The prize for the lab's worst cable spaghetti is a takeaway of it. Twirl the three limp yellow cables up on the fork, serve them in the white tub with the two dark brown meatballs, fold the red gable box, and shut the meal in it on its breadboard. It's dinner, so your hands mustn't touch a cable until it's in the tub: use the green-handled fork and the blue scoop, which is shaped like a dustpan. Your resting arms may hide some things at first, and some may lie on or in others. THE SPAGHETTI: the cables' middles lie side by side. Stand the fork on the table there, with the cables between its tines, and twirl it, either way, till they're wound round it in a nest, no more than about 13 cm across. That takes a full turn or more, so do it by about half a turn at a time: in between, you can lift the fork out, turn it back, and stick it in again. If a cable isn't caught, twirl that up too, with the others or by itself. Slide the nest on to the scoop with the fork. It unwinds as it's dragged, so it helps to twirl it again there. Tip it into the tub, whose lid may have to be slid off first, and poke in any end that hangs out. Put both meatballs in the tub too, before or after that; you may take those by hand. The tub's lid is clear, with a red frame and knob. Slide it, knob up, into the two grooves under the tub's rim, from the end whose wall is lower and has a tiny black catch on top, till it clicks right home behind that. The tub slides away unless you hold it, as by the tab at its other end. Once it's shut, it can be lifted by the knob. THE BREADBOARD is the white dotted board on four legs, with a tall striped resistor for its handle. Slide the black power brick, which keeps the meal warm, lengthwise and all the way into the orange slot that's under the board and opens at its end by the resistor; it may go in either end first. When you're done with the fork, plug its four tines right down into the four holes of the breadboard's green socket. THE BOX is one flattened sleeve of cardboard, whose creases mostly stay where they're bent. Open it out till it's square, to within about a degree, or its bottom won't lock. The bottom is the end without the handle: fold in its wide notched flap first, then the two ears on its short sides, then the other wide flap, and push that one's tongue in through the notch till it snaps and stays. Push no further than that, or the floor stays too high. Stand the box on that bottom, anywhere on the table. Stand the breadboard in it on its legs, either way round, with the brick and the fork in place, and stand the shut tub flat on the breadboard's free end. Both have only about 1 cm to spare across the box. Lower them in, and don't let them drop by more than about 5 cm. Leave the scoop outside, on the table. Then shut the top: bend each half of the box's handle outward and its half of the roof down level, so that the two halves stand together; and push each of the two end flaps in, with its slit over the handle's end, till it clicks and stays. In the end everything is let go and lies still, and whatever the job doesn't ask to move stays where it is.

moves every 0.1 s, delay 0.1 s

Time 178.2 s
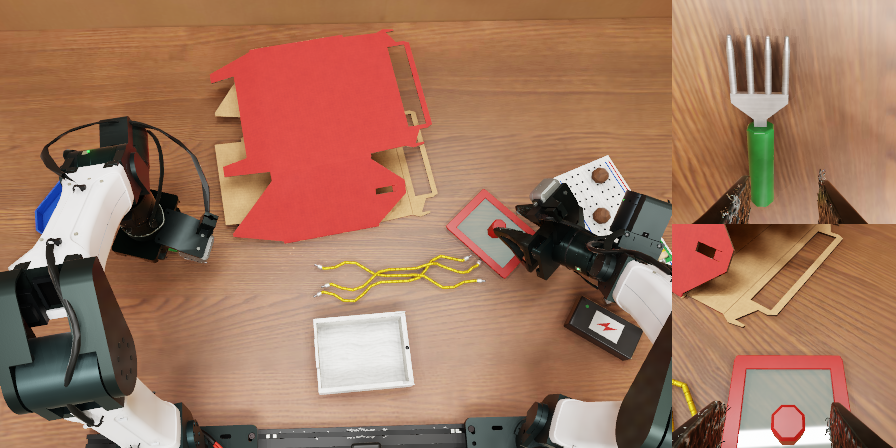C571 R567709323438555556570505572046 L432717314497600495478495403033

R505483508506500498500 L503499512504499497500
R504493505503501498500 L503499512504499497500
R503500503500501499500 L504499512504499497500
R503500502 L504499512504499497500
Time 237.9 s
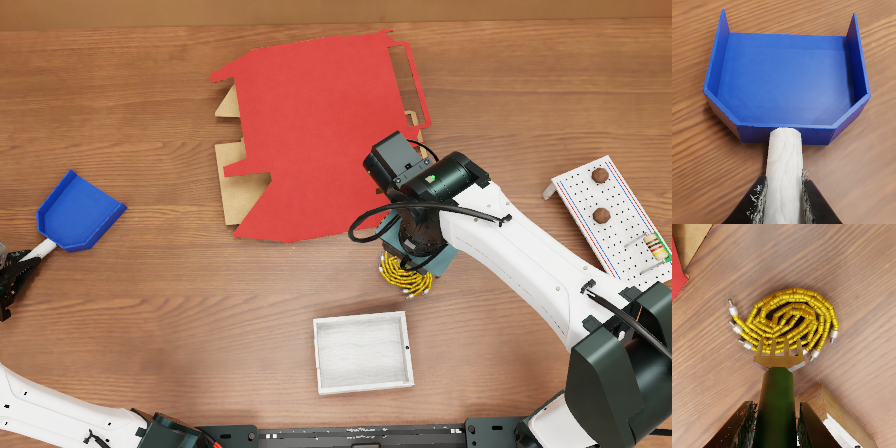C571 R528703306498600501581502441017 L380723311548553570583497445018

L527456492500506508490
L548458484499509509490
L557466480498511510490
L561473476497512510490
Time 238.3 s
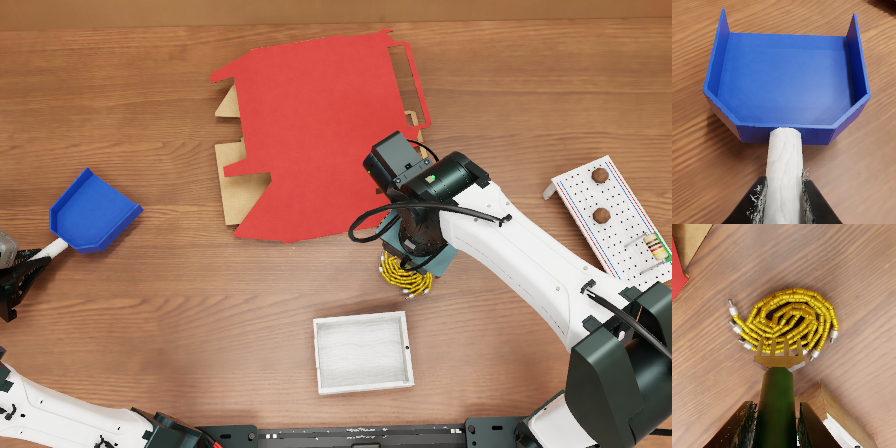C571 R528703306498600501581502441017 L392713308551556565580497440018

L562476475496512510490
L563479477497515509490
L565483478498517508490
L566490481500522507490
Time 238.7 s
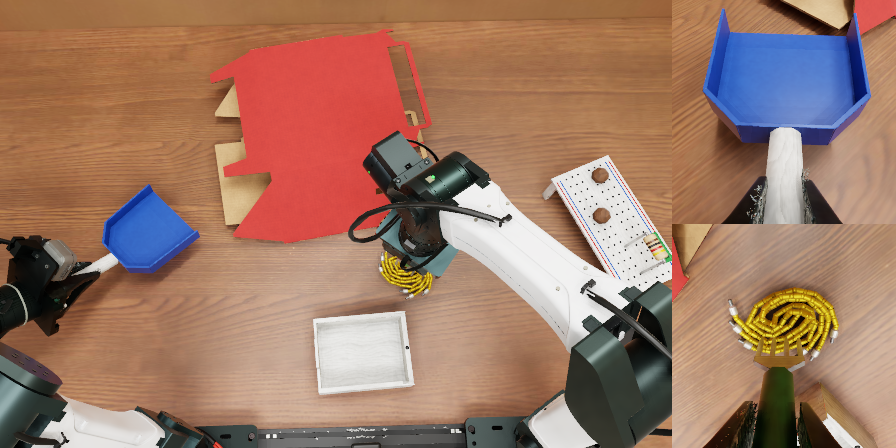C571 R528703306498600501581502441017 L414707301557562554570498429018

L567494483501525505490
L564498489502525504490
L561499493503524502490
L555501498504520501490
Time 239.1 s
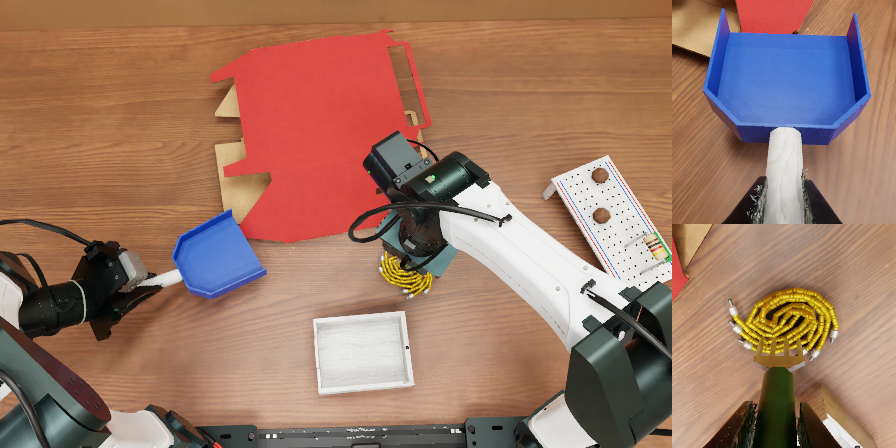C571 R528703306498600501581502441017 L439706296569564535548497412018

L549502502505516500490
L545504505503511497490
L542505506500508494490
L540505508499506493490
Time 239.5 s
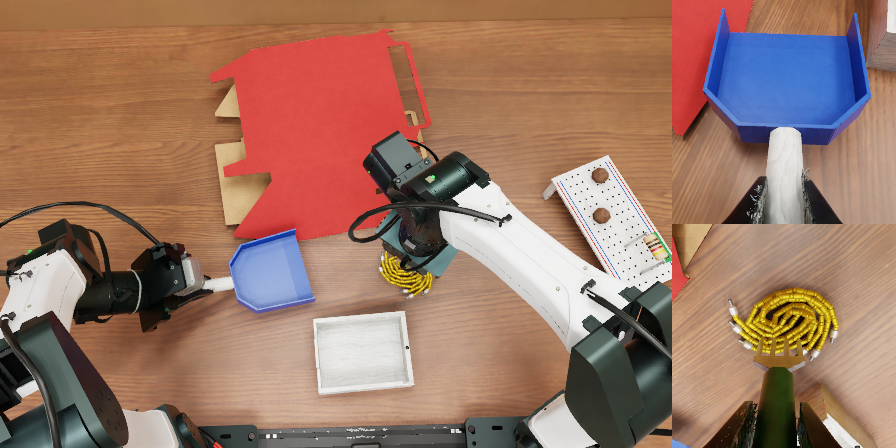C571 R528703306498600501581502441017 L456710297574564521526500404018

L540506508498506493490
L540506508498505493490
L540506507497505493490
L535507506496504493490
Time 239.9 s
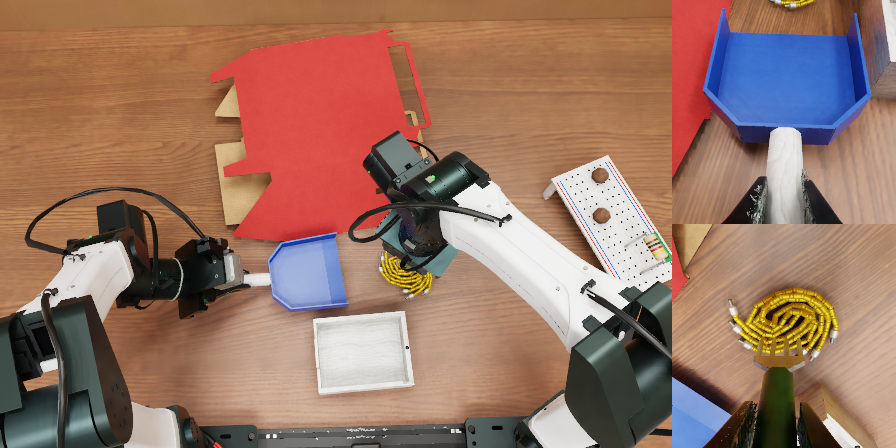C571 R528703306498600501581502441017 L469715300578561513515502401018

L531509505496503494490
L518510502497500496490
L508511499496499498490
L501509499497498499490
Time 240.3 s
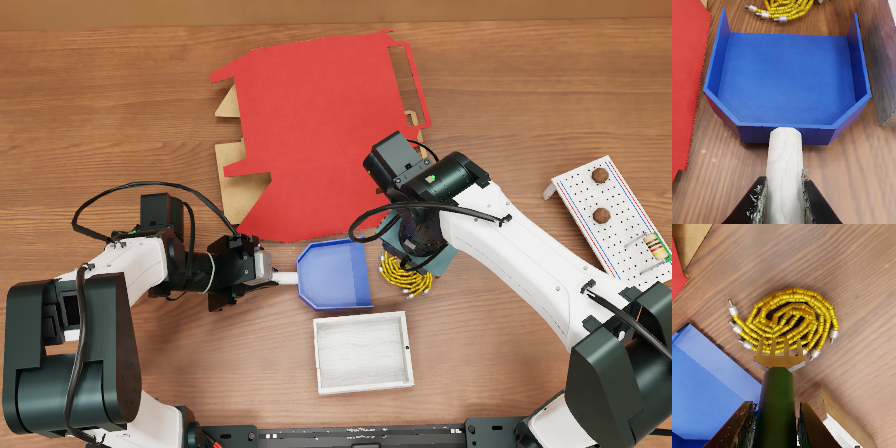C571 R528703306498600501581502441017 L477720302580559508510500401018

L500507500
L499505499
L498504499
L497503500
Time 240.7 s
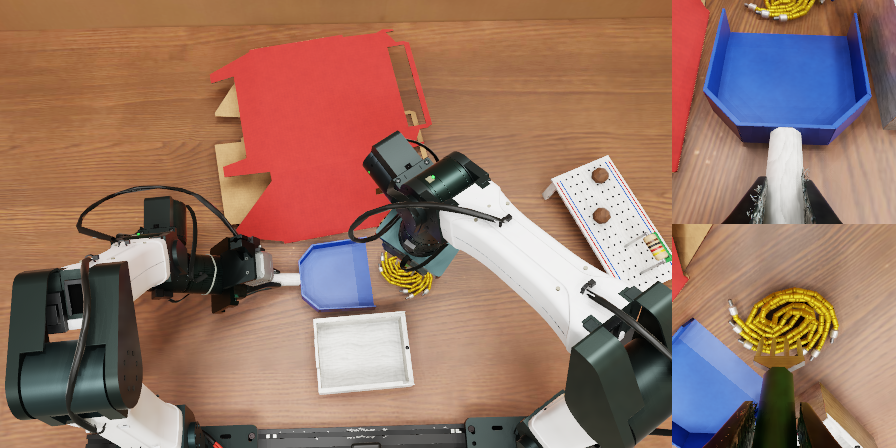C571 R528703306498600501581502441017 L478721302582557508511499401018

L497502500
L497502501
L496502501499499503490
L496502501499499503490
L496502501
L496502502
L496502502
L496502501
L496502502
L496502502
L496502501
L497502501
L496502502
L496502501
R502501502500504500490 L496502501
R505503505500507500490 L496502501
R506505506499508499490 L496502502
R505508505498508499490 L496502502
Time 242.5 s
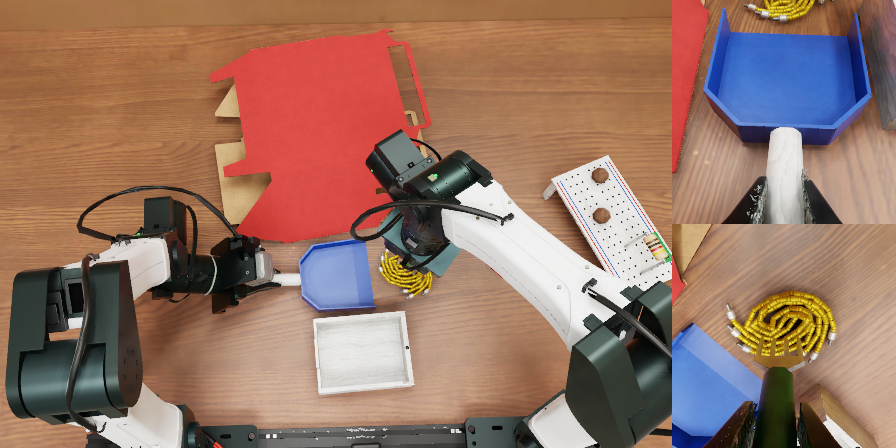C571 R529704306498600501579502439017 L478721302582557508511499401018

R502510504498506498490 L496502502
R500513503497504498490 L496502501
R499513502497502498490 L496502501
R499511502498502498490 L497502502
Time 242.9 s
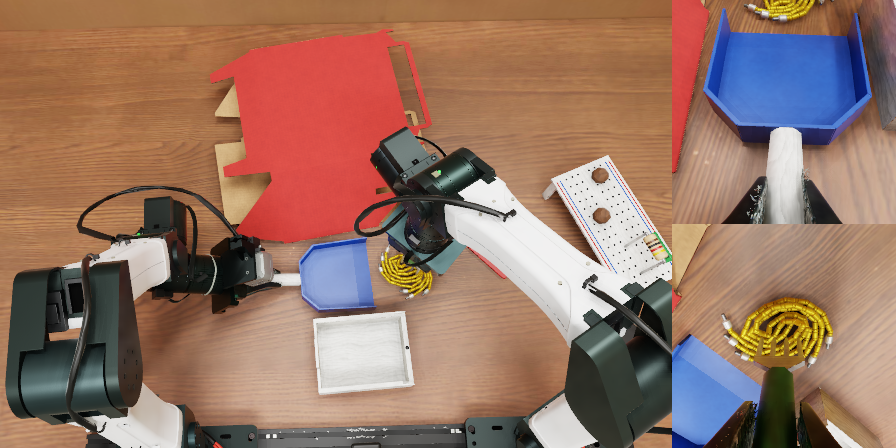C571 R530704307499600500576501435017 L478721302582557508511499401018

R499509503 L496502502
R499508503 L496502501
R499508503 L497502501
R499508503 L497502502
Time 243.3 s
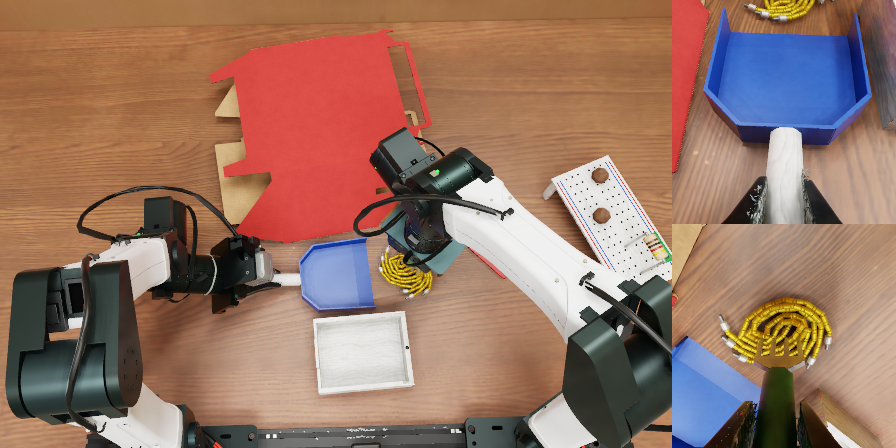C571 R530705307499600500576500435017 L478721302582557508511499401018

R499508503 L496502501
R499508503 L496502501
R499506503 L497502501
R500503502 L496502502
R500501502 L497502501
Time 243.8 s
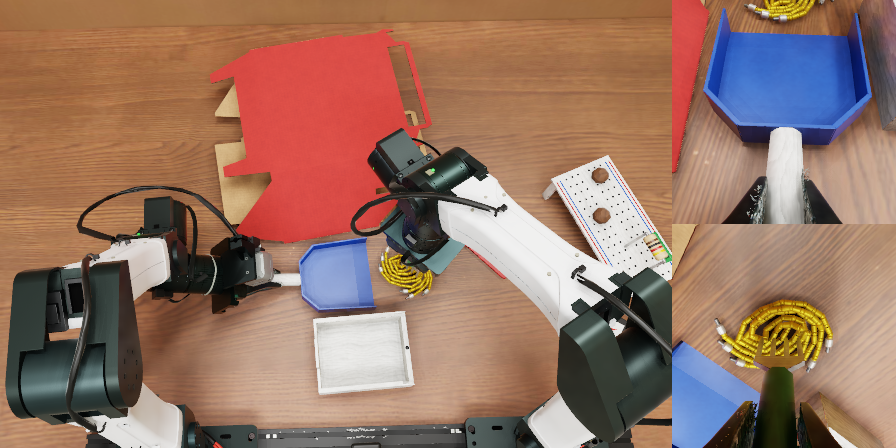C571 R530707307500600498575499434017 L478721302582557508511499401018

L496502501
L496502501
L497502502
R500503501 L497502502
R500506501499500499490 L497502501
R500508500 L496502501
R501509500498499498490 L496502501
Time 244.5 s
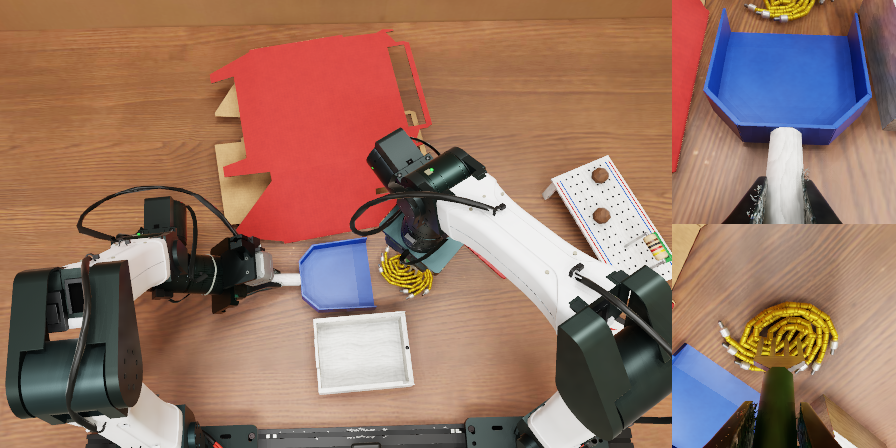C571 R530708308500600498575499434017 L478721302582557508511499401018

R501507500 L497502501
R501506499 L496502502
R501506499 L496502501
R501506499 L497502501
R501506499 L496502502
R501506499 L497502501
R501506499 L496502501
R501506499 L496502501
R501506499 L497502501
R501506499 L497502502
R501506499 L496502501
R501506499 L496502501
R501506499 L496502501
R502506499498495499490 L496502502
R502507498498490499490 L496502502
R502508498497487498490 L496502502
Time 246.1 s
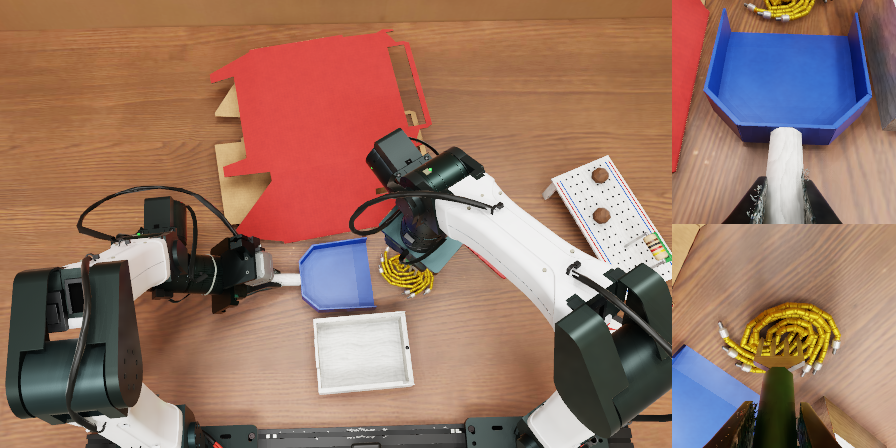C571 R530708308500600498577499436017 L478721302582557508511499401018

R503508497497486498490 L496502502
R503506497497490499490 L496502502
R503504497498493499490 L497501502
R502504497498496499490 L497502502
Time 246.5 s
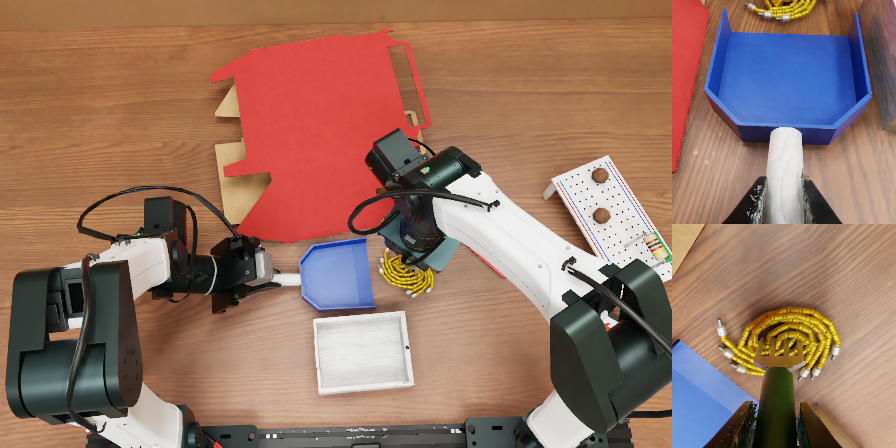C571 R530709308501600498582498443017 L478721302582557508511498401018

R502504497498497499490 L497501502
R502504497498497499490 L497501502
R502504497498498499490 L498501502
R502504497 L498501502
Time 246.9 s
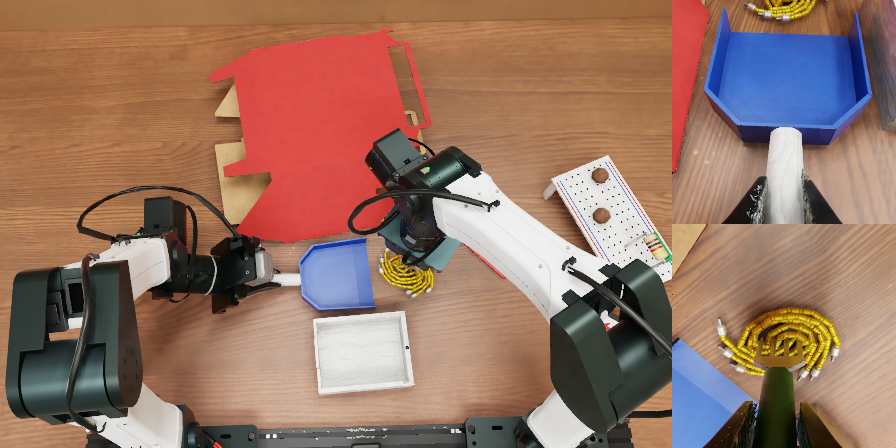C571 R530709308501600498583498444017 L478721302582557508511498401018

R502504497 L497501502
R502504497 L497501502
R502504497 L498501502
R502504497 L498501502
R502504497 L497501502
R502504497 L497501502
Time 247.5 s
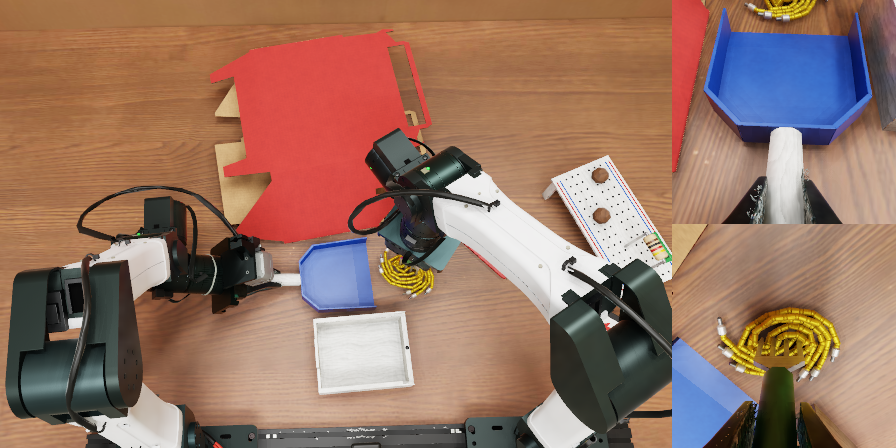C571 R530709308501600498583498445017 L478721302582557508511498401018

R502504497 L498501502
R502504497 L498501502
R501502498499492500490 L497501502
R499499499500485500490 L497501502
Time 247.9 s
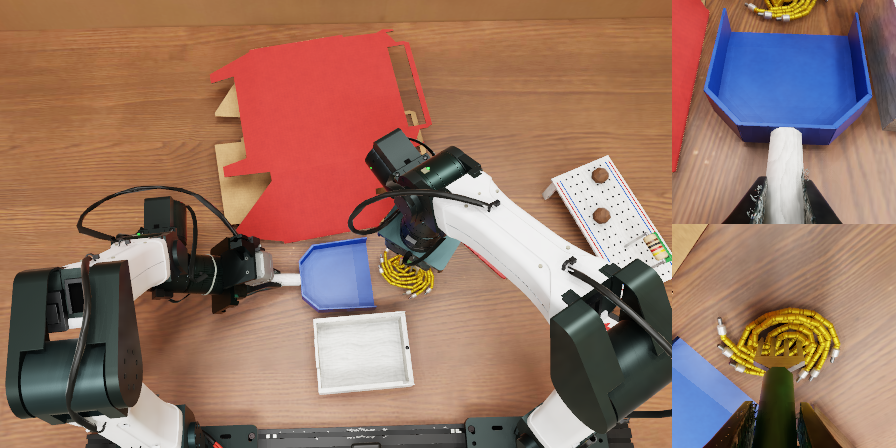C571 R530709308501600498584498446017 L478721302582557508511498401018

R494499498500471500490 L498501502
R489498498500461501490 L498501502
R483499496499453501490 L497501502
R475500494499449501490 L497501502
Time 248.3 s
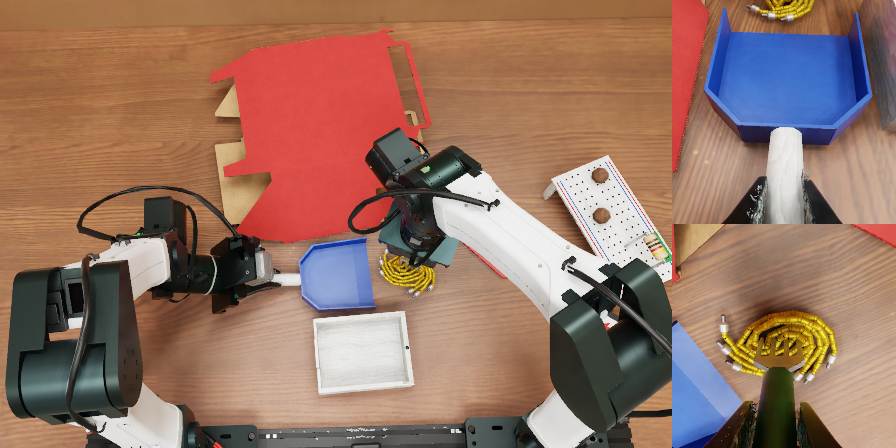C571 R530709309502600498595497468017 L478721302582557508511498401018

R469500491498447502490 L498501502
R465500488496447504490 L498501502
R461500486495448506490 L497501502
R459500484494448506490 L497501502
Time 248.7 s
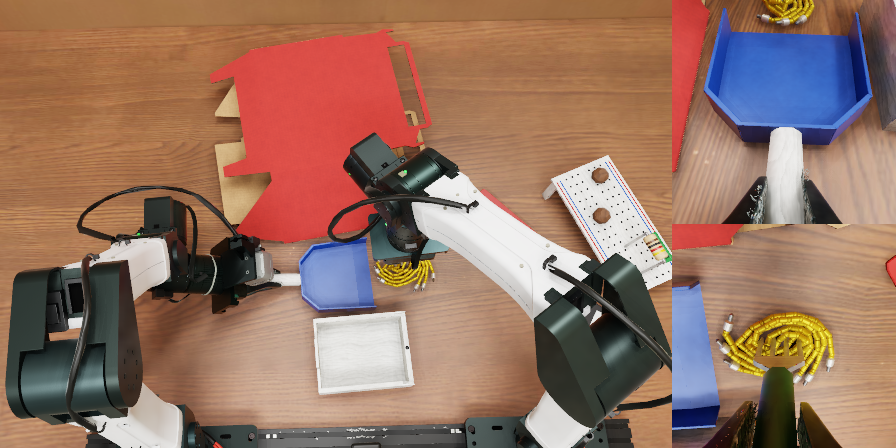C571 R526709309508600502598492517017 L478721302582557508511498401018

R458499483493448507490 L498501502
R457499482493448507490 L498501502
R458498482492447508490 L497501502
R458497481492446508490 L497501502
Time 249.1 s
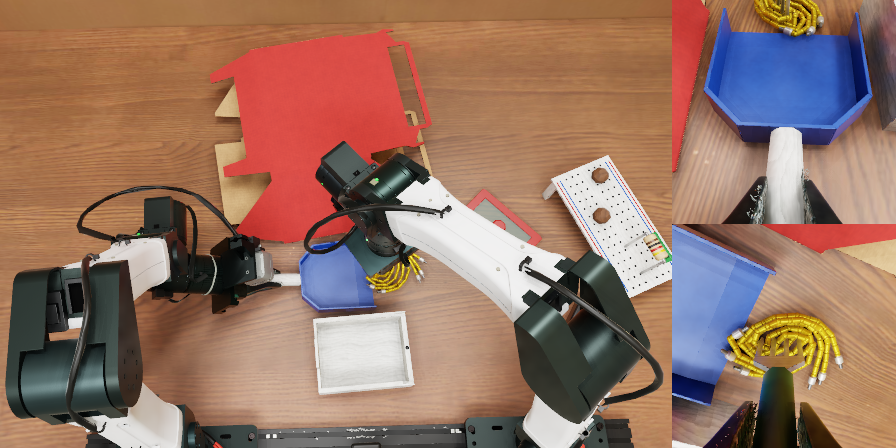C571 R519709308509600503578491562017 L478721302582557508511498401018

R461497482492445508490 L497501502
R463497482492444507490 L498501501
R467497484492444507490 L498501502
R468497483491443508490 L498501502
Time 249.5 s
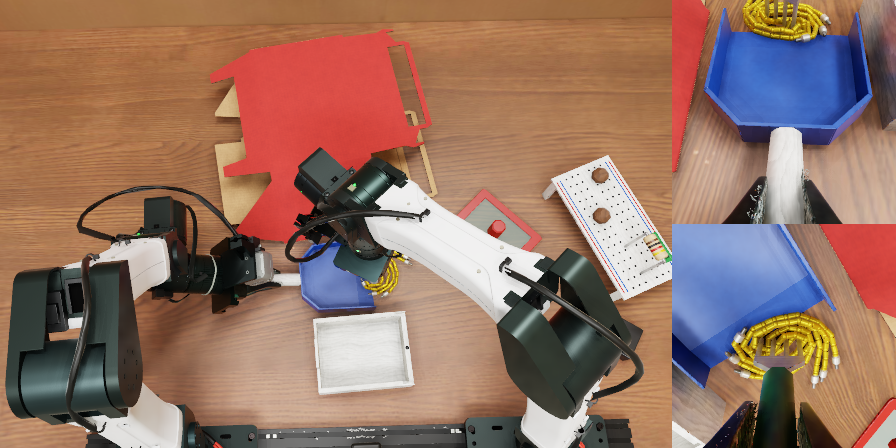C571 R515709308511599504537492593017 L478721302582557508511498401018

R469496482490443509490 L498501502
R470496482490443509490 L497501502
R469496481490442509490 L497501501
R469496481490442509490 L498501502
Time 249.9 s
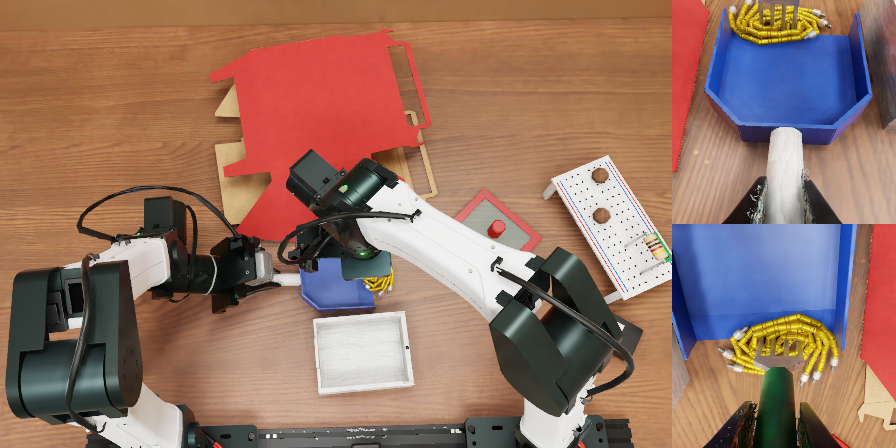C571 R512709308511599505479498598017 L478721302582557508511499401018

R466495482490442509490 L498501501
R462496481490441509490 L498501501
R459496481490442509490 L498501501
R458497480490444509490 L498500501
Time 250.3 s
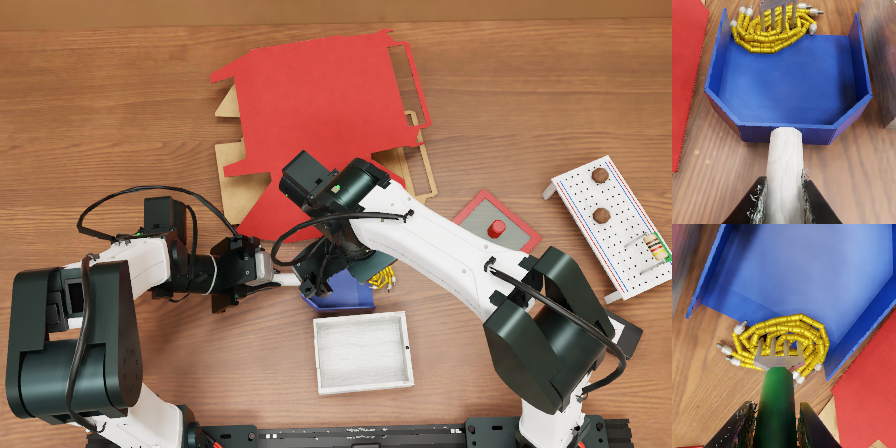C571 R511708307512599505438504578017 L478722302582557508510499401018

R458498480490450510490 L498500501
R459498479489455511490 L498500501
R461499479489464511490 L498500501
R464500479489472511490 L498500501
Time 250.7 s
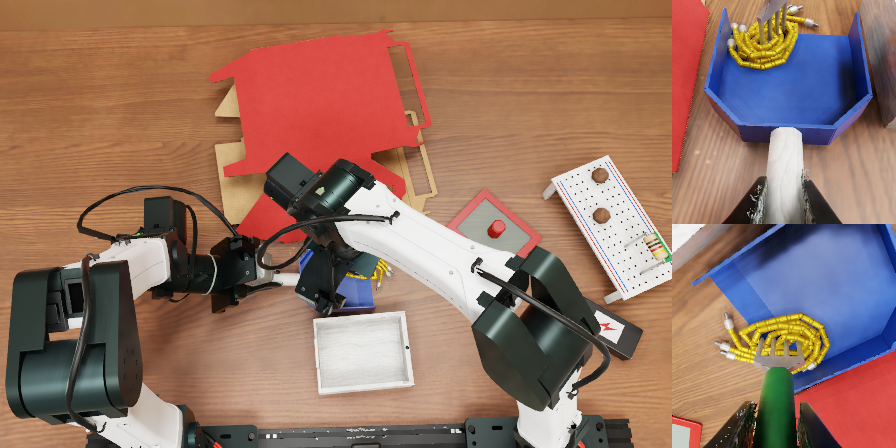C571 R507708308513599507410509543017 L478722302582557508510499401018

R469500479490482511490 L498500501
R471500479490488511490 L498500501
R476492477491492512490 L498500501
R480484476493494513490 L498500501
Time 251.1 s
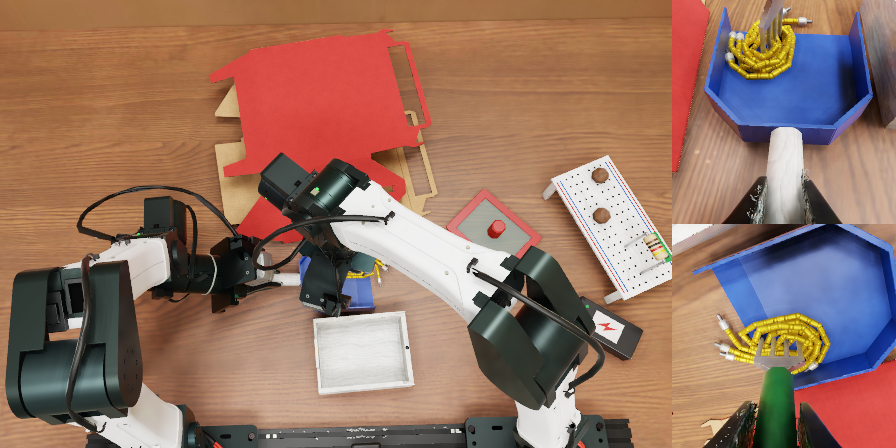C571 R505707308512599507405509528017 L478722302581557508510499401018

R483476475494495515490
R486467476496496515490
R489463482499497514490
R491460488502498513490 L499501501
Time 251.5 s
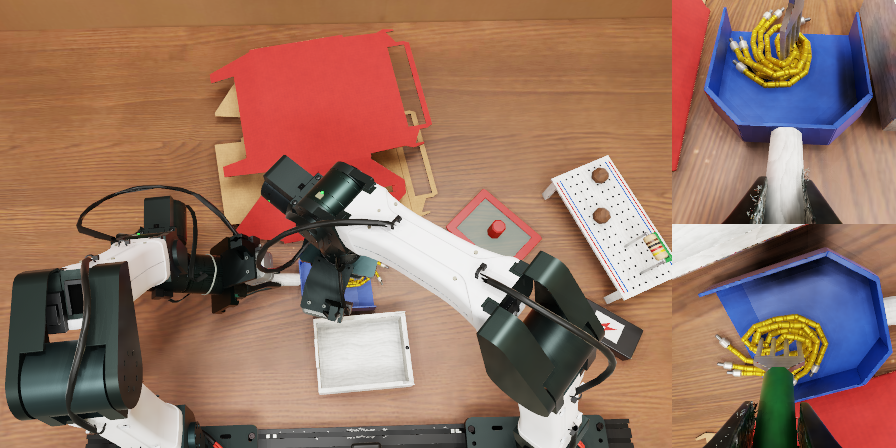C571 R504706304506600503403505526017 L478721302581557508511498401018

R493468489501498511490 L499501501
R494475490500498508490 L499501501
R494480491500499507490 L499501501
R493481493501499507490 L499501501
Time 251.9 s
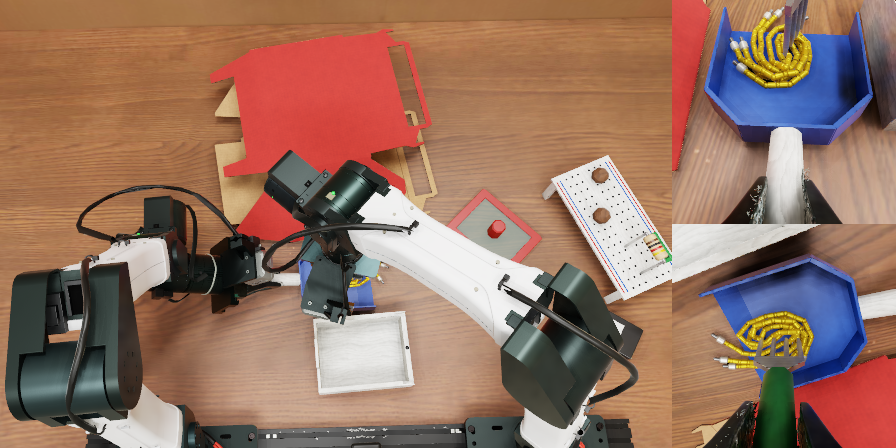C571 R503701303501600504403500525017 L478721302581558508511498401018

R493481494501499507490 L499501501
R493481494501499507490 L499501501
R493481494501499507490 L499501501
R494481494501499507490 L499501501
R494481494501499506490 L499501501
R494483495501499506490
R495486495501499505490
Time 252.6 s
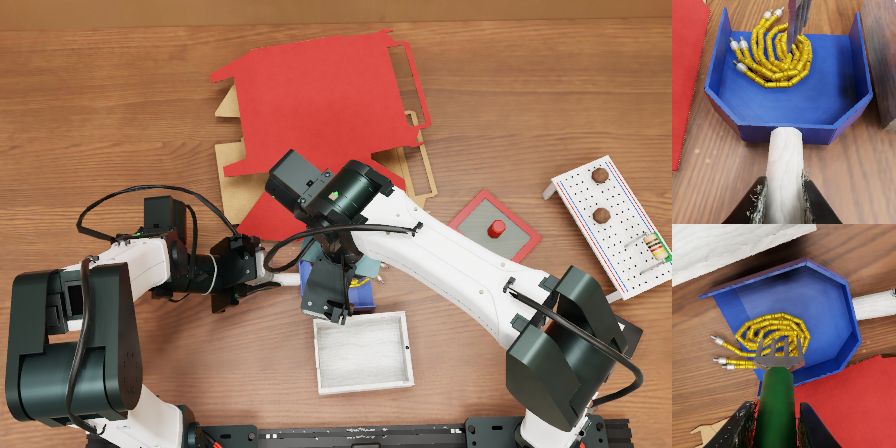C571 R503700303499600504403498525017 L478721302581558508511498401018

R495486495501499504490
R495486495501499504490
R495486496501499504490
R495486496501499504490
R495486496501499504490
R495486496501499504490
R495486496501499504490
R495487497502499505490
R495489498502499504490
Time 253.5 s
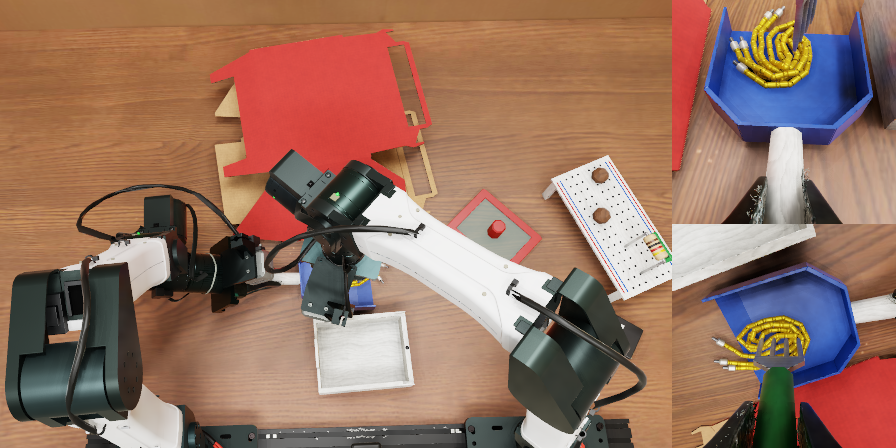C571 R502698302497600504403496524017 L478721302581558508511499401018

R497494499
R498498500
R498499500
R498499500
R498499500
R498499500
R498499500
R498499500
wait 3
R500501502499509501490
R501502504499516501490
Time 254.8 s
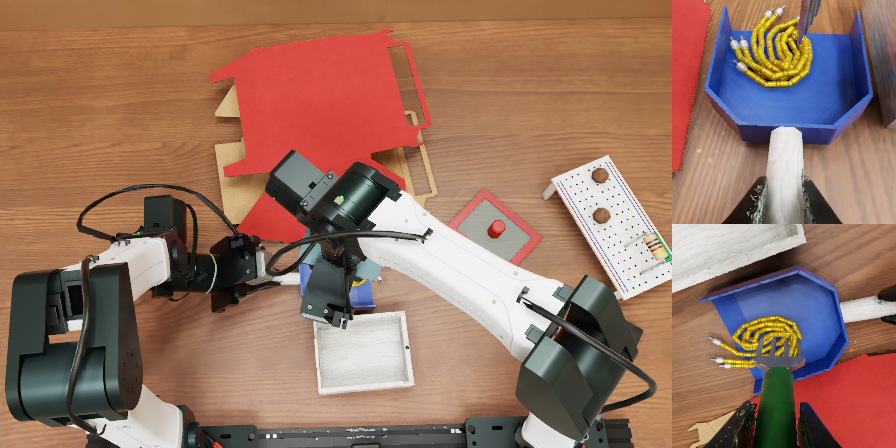C571 R502697301495600504403494524017 L478721302581558508511499401018

R503504506497532502490
R505507509496545502490
R505509509495560503490
R506511510494570503490
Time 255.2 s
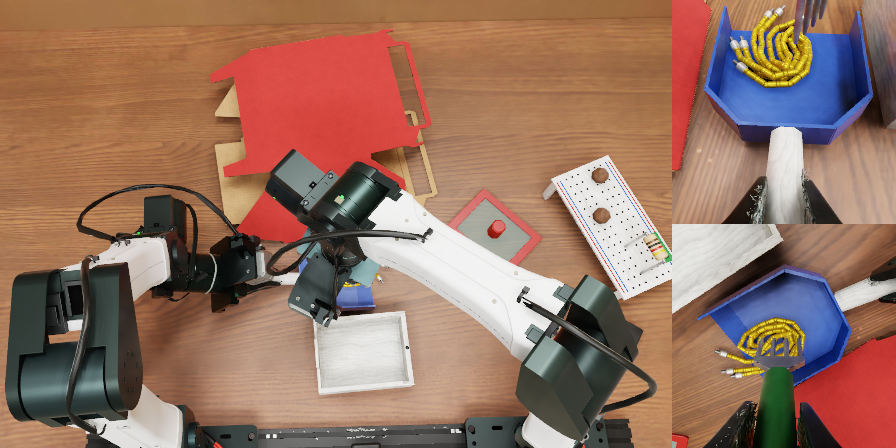C571 R502697302495600504413493549017 L478721302581558508511499401018

R507512508493577503490
R507514505492580502490
R507516504492581502490
R507518504491582502490
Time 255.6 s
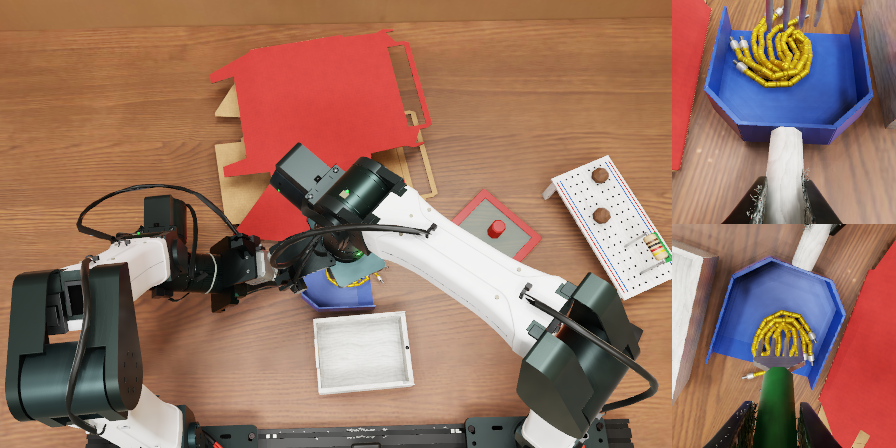C571 R502697303493600505465493594017 L478721302581558508511499401018

R508519504491582501490
R508519504491583501490
R508520504491583501490
R508522504491583501490
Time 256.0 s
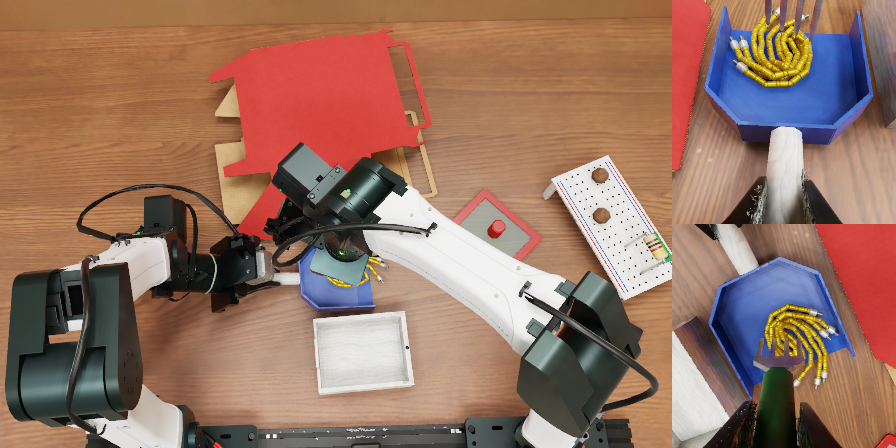C571 R503698304492600505549500587017 L478721302581558508511499401018

R509522505491581500490
R509522505491579500490
R507518507492572499490
R505514509493566498490
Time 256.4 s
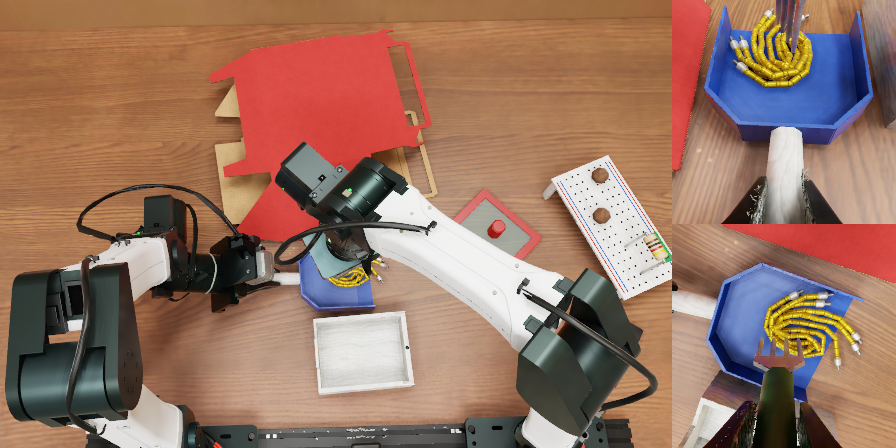C571 R503699305493600504595506532017 L478721302581558508511499401018

R504512509494556497490
R504510510495548496490
R504509509496537496490
R504510508497529497490
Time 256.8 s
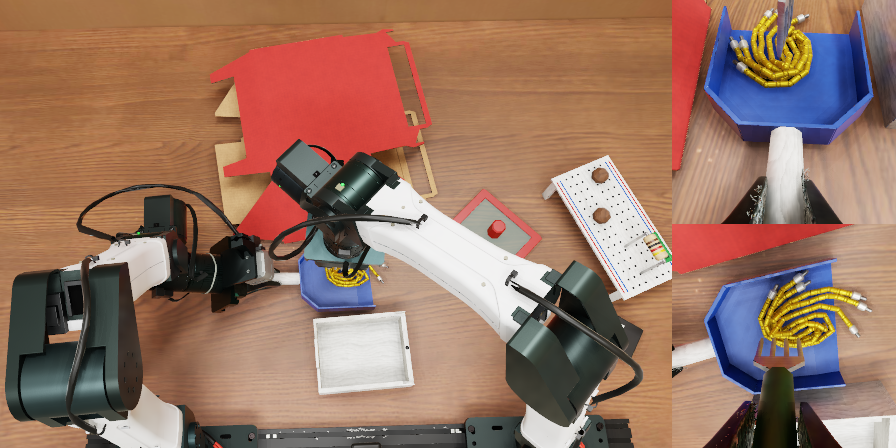C571 R503700305495600502599505490017 L478721302581558508511499401018

R505510507498519497490
R505510507498512497490
R507509504498507497490
R510508502498505496490
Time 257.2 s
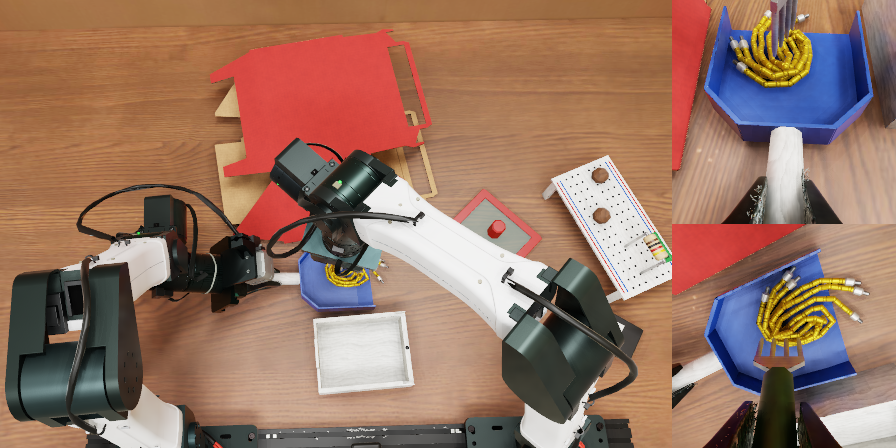C571 R503700305495600502596505474017 L478721302581558508511499401018

R510509502498504496490
R509509503499504496490
R509509503499504497490
R509508503499504497490
R509509503499503496490
R510509503498504496490
R509509503499503496490
R509508503499503497490
R509509503499503497490
R509509503499503496490
R510509502498503496490
R509508503499504496490
R509508503499504497490
R512512505498505495490
R516516506498506494490
R515515505498506494490
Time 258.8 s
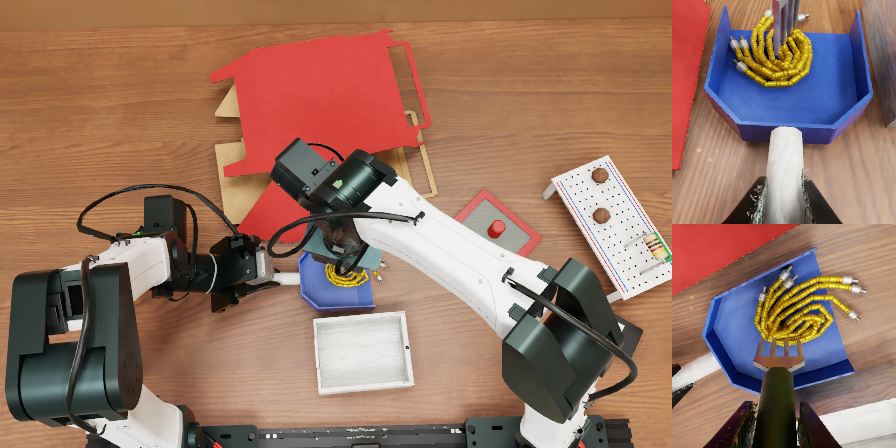C571 R503700305496600501596505473017 L478721302581558508511499401018

R514515504498505494490
R509511502499503496490
R505507500499501497490
R506508500499501497490
R506508501499502497490
R506508501499502497490
R507507501499502497490
R507507501499502497490
R507507501499502497490
R506508501499502497490
R506508501499502497490
R507507501499502497490
R507507501499502496490
R507508501499502497490
R506507502499502497490
R506507502499502497490
R509510503499503496490
R511514504499503494490
R511514503498503494490
R510513502498503494490
R507510502499502496490
R504507501499501497490
R504507501499501497490
R505507502499502497490
R506507502499502497490
R506507502499502497490
R506507502499502497490
R505507502499502497490
R505507502499502497490
R505507502499502497490
R505507502499502497490
R505507502499502497490
R504507501499501497490
R504507501499501497490
R504507502500501497490
R504507502
R504507502500501497490
R505508501499507497490
R506508500499513497490
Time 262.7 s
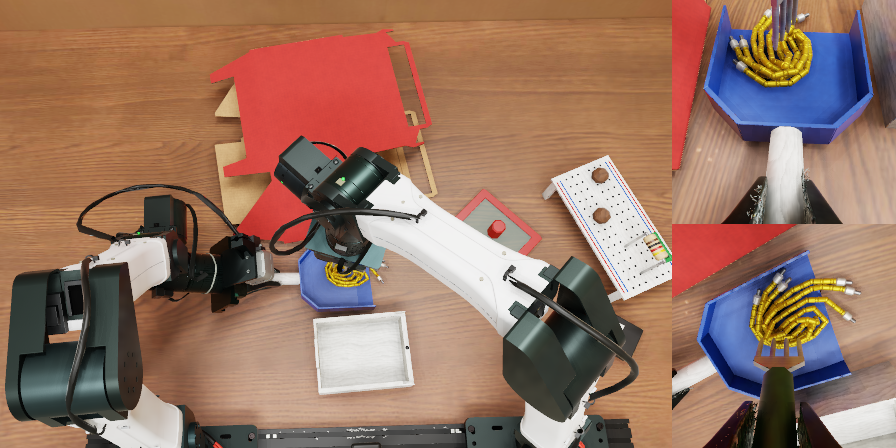C571 R504701305496600501596504471017 L478721302581558508511499401018

R506509500499516497490
R507511499498517497490
R507514500498512496490
R506516501498508496490
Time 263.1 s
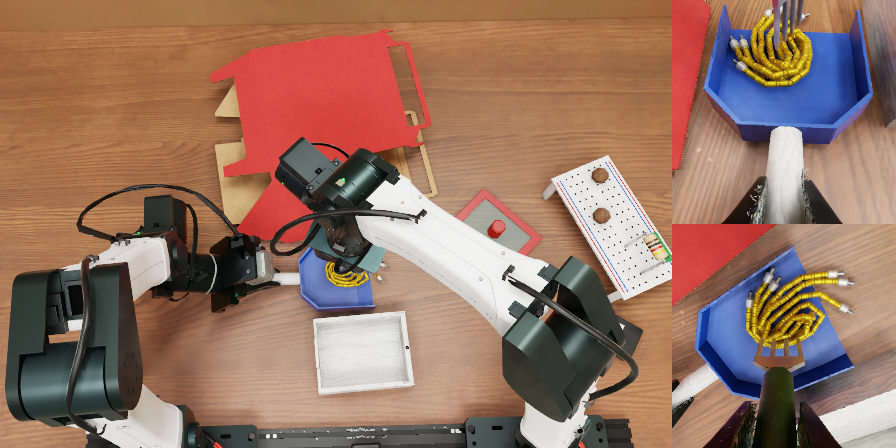C571 R504701305497600500591503460017 L478721302581558508511499401018

R505515502498505496490
R505513502499503496490
R504510502499503497490
R504509502500502498490
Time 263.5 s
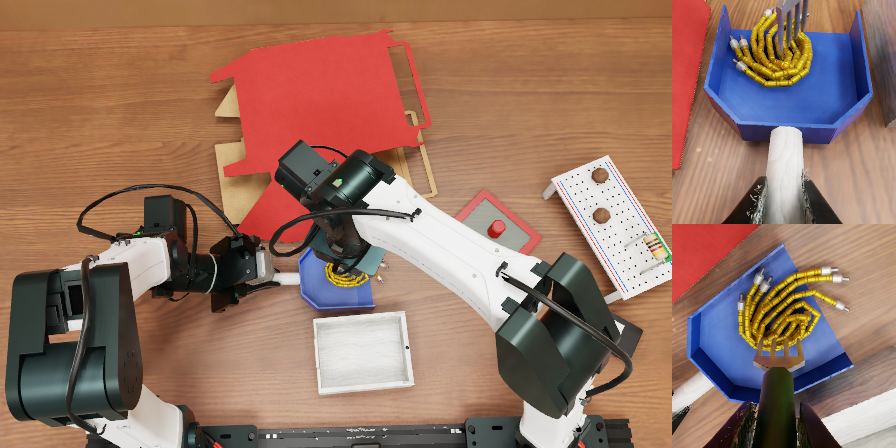C571 R505703305499600499590501456017 L478721302581558508511499401018

R504508502
R504508502
R504507502
R504507503
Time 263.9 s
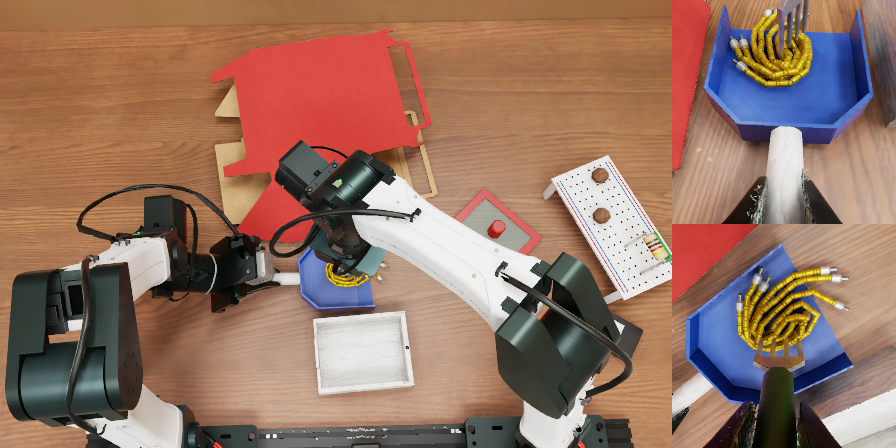C571 R505703304499600499590501456017 L478721302581559508511499401018

R504507503
R504507503
R504507502
R504507502
R504507502
R503506503
R503505503
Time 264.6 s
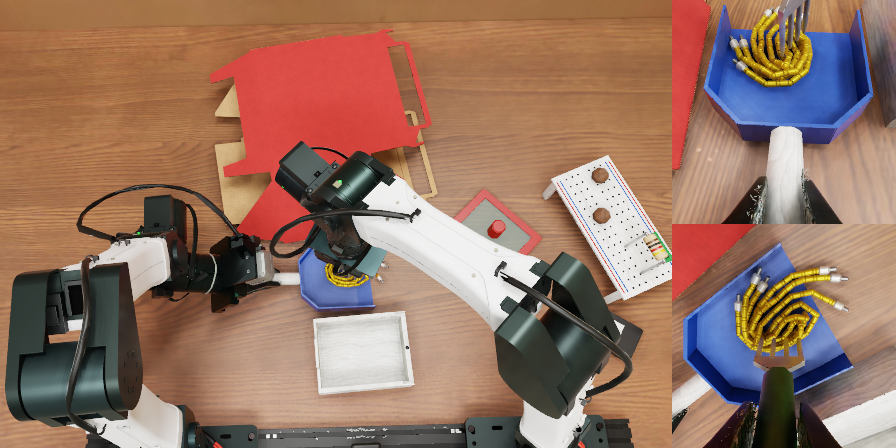C571 R505704305499600499589500455017 L478721302581559508511499401018

R503505503
R503505503
R503505503
R503505503
R503505503
R503505502
R503505502
R503505502
R503504502
R503504502
R502504501
R502504501
R502504501
R502503501
R501503501
R501503501
R501503501
R501502501
R501502501
R501502501
R501501501
R501501501
R501502501
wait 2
R501504501499501499490
R501507501
R500508501499500498490
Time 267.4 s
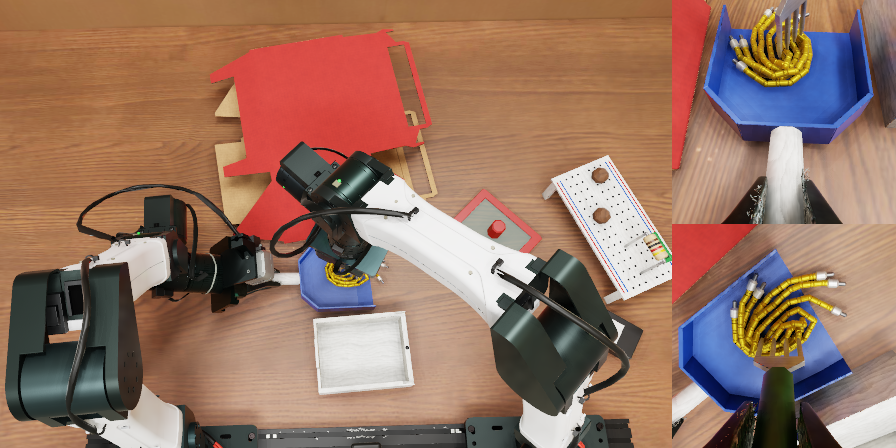C571 R506705305500600498589499455017 L478721302581559508511499401018

R500510500
R500509500
R500509499
R501507497498500498490
